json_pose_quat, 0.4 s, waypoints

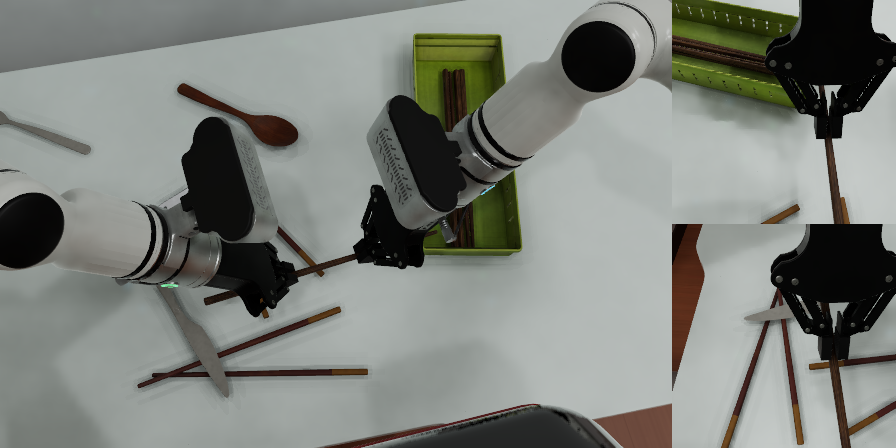R 342 -56 111, -3 50 -87, 100 6 0, 5. L 335 32 114, 4 -50 -87, -100 -7 -1, 6. Camera 110 33 781, 37 -9 -92, -24 -97 0
{"right": {"position": [0.342, -0.056, 0.111], "rotation": [0.188, -0.661, -0.704, -0.176], "gripper": 0.005}, "left": {"position": [0.335, 0.032, 0.114], "rotation": [0.175, 0.705, -0.660, 0.192], "gripper": 0.006}}

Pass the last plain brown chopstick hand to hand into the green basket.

{"right": {"position": [0.342, -0.056, 0.110], "rotation": [0.189, -0.661, -0.705, -0.176], "gripper": 0.000}, "left": {"position": [0.335, 0.033, 0.114], "rotation": [0.177, 0.705, -0.660, 0.189], "gripper": 0.026}}
